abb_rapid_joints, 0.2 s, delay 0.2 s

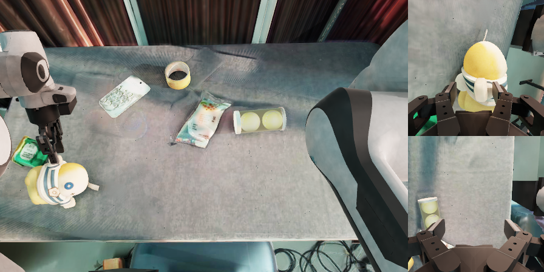R joints 0 -42 -1 -153 -1 112 44, 331 -256 326, 1 0 -100, -100 -1 -1, 85. L joints 11 22 9 -121 7 105 46, 373 426 110, -62 -4 -78, -76 -24 61, 53. Camera 110 -21 871, 40 4 -92, 4 -100 -2
T_ROB_R: MoveAbsJ [-0.1,-41.6,-0.9,-153.0,-0.6,112.3,44.1], vmax, fine, tool0;
T_ROB_R: g_MoveTo 84.9;
T_ROB_L: MoveAbsJ [11.1,21.7,8.8,-120.9,7.5,105.1,46.4], vmax, fine, tool0;
T_ROB_L: g_MoveTo 52.5;

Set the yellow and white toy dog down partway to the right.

T_ROB_L: MoveAbsJ [11.2,20.4,9.0,-123.9,7.9,107.8,46.0], vmax, fine, tool0;
T_ROB_L: g_MoveTo 12.4;
